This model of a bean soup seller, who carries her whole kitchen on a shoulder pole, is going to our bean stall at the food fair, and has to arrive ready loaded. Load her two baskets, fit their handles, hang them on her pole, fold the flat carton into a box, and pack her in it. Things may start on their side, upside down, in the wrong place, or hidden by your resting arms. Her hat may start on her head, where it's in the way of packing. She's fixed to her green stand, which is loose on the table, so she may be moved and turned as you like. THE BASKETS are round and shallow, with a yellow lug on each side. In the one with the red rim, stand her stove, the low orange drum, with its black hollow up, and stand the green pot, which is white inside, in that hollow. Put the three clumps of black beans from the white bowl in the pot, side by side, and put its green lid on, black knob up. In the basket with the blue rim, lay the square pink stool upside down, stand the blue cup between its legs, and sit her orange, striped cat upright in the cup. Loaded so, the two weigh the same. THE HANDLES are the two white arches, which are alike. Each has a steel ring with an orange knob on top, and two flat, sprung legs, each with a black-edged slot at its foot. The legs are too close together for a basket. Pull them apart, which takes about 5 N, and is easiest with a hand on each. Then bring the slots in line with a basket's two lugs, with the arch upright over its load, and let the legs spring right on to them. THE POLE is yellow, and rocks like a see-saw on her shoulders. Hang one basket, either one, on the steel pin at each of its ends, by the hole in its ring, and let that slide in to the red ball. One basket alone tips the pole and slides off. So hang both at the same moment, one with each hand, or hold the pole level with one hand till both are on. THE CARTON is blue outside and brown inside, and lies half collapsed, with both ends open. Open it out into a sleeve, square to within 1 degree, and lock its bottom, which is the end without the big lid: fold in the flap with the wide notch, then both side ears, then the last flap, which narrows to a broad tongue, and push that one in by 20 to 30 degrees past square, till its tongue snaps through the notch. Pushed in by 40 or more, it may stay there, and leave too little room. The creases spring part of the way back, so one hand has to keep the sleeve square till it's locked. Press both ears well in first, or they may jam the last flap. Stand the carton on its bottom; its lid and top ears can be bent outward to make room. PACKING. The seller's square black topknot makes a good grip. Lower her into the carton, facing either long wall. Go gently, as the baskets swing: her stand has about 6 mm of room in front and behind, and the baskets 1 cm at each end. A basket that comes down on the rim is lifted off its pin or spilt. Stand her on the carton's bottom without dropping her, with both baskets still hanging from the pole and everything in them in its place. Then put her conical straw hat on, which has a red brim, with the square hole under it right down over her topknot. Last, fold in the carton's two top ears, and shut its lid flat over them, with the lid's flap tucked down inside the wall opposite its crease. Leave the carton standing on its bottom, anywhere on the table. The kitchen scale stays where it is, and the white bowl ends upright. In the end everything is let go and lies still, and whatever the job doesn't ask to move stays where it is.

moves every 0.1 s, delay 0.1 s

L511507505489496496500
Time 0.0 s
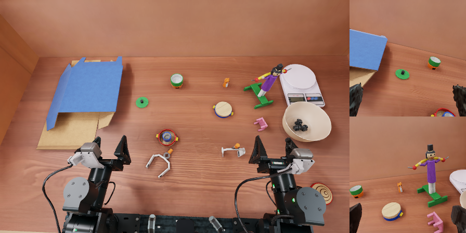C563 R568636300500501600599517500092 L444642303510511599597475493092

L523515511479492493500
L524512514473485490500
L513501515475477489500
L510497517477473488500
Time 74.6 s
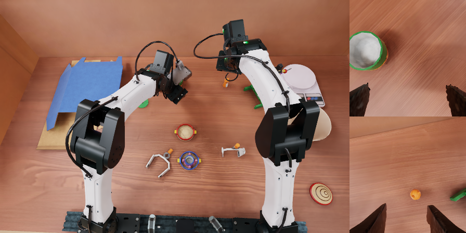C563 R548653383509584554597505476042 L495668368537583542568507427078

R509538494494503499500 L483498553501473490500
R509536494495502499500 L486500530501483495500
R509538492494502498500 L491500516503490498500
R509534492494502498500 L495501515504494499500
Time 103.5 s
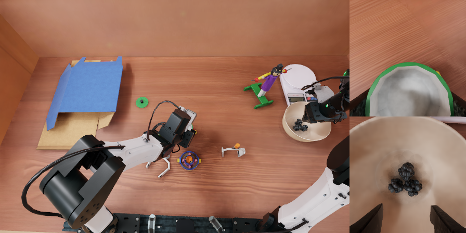C563 R621666329501599511600499503049 L503680325534579551584498446057

R498508497498501503500 L499502501
R497508497499501504500
R497508497499501504500
R497508497499501504500
R497508497498501504500
R497508497498501503500
R497508497498501503500
R497508497499501504500
R497508497499501504500
R497508497499501504500
R497508497498501504500
R497508497498501504500
R498508497498501503500
R497508497499501503500
R497508497499501504500
R497518505499507504492 L501499500500500500514
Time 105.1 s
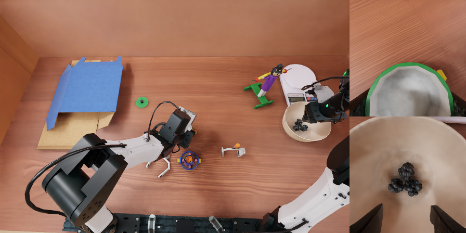C563 R621666329501599511600499503049 L502681325533579551584499446057

R498527514499514504492 L501499500500500500509
R498536516498516504492 L504492504502500498505
R499537515499516504500 L506485508504500497500
R497527512500511502500 L506478507503500497500
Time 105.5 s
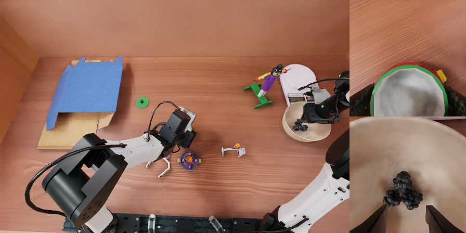C563 R622673331500600509600501494040 L502681325533579551584499446066

R496520509501507502500 L505473506503500498500
R494517505500503502500 L506457507503500497500
R492519502499502503500 L507441508505500496500
R490520499498501504500 L485446525500496498500
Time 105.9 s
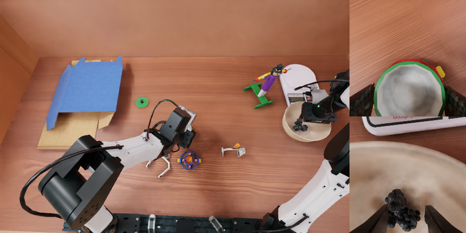C563 R624678334502599512599499486038 L502678324532581549584499447066

R489520497497501504500 L462461539495492500500
R490517497497501504500 L446476548490489502500
R490514498498501504500 L446485545488491503500
R490512499498501504500 L449492543485492504487
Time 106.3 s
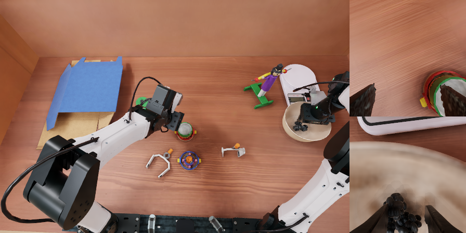C563 R624680334502599511599500485038 L487668336522587544591498458066

R490512498498500504500 L448493543484492505487
R490512498498500504500 L449491545485491505473
R490512498498500504500 L450491545486490505479
R490512498498500504500 L452495543489492504489
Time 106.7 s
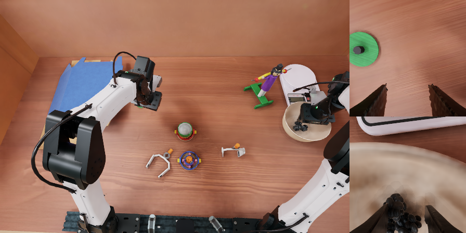C563 R624680334502599512599500485038 L468667349510597524596498471038

R490512498498500504500 L453500542493494504500
R491512498498500503500 L470503527497498503500
R492511498498501503500 L487503514
R494510497498501503500 L498505505
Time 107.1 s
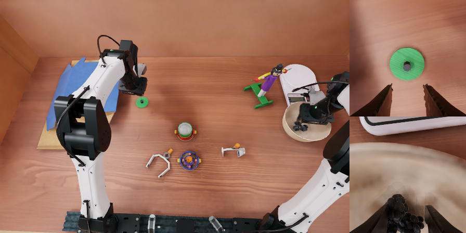C563 R623681334502599511599500486038 L454669361505599515598498480033

R496508498498501502500 L502508503
R498500501 L502511503
R499497502 L502513498
R499497502 L502512495
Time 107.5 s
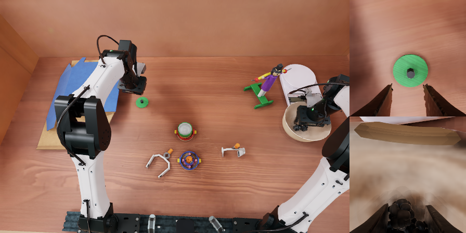C563 R622684333500600508599501485038 L453669364505598518598499479033

R499497502 L502510494
R499497502 L502507495
R499497502 L502506495
R499497502 L502506496
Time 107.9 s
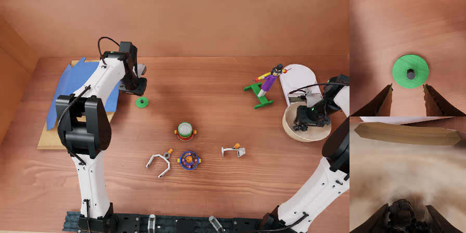C563 R622684333500600508599501485038 L453671363505598517598499478033

R499497502 L502506496
R499497502 L502506496
R499497502 L502506496
R500497502 L502506496
R500497502 L502506496
R500497501 L502505496
R500497501 L501504497
R500497501 L501502498
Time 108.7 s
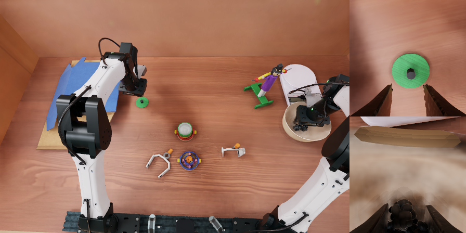C563 R622684333500600508599501485038 L453672363505599516598499478033

R500497501 L502501498
R500497501 L502501498
R500497501 L502500498
R500497501 L502500499
R501497501 L502500499
R501497501 L502500499
R501497502 L502500499
R501497502 L502500499
R501497502 L502500499
R501497502 L502500499
R502497502 L502500499
R501497502
R502497502
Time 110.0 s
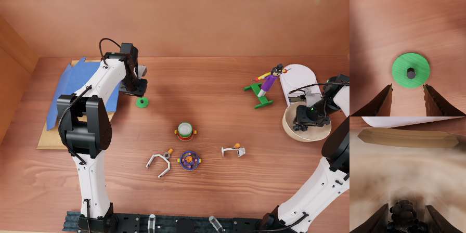C563 R622684334500600509599502485038 L453673363504599515598499478033

R502498502
R501497502501500500474 L501485476505498499500
R501497502501500500474 L501471453510497499500
R504491506503500499488 L499450439515495498500
R506484509505500498493 L498430448522493498500
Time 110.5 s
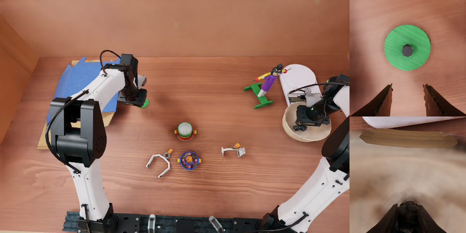C563 R622684334499600509599502485020 L453674351504599516598500479033

R506477509505500497493 L496432448522492497500
R505471507504500498493 L495443444519491497500
R505456506504500498490 L495450441518491497500
R506441508505500497490 L495449442520490497500
